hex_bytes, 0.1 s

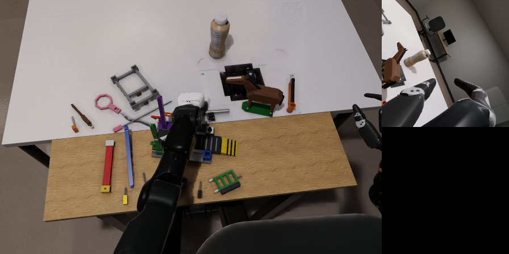R 380 555 341, -58 2 81, 36 -89 28, 26, tips -1 92 171, -1 139 178, -14 100 120, -32 100 120, -50 102 118. L 33 864 485, 27 96 2, -7 0 100, 32, tips -1 98 165, -5 146 174, 7 102 116, 26 106 115, 44 111 111. Camera 872, 0 90 45, 100 0 0

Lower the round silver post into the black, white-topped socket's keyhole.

800800800800800800AF08008008007FF80C8028008008008008008008008008008087F281C8157FF7F5FFF8048617D180E78B7E3800800800800800800800800800
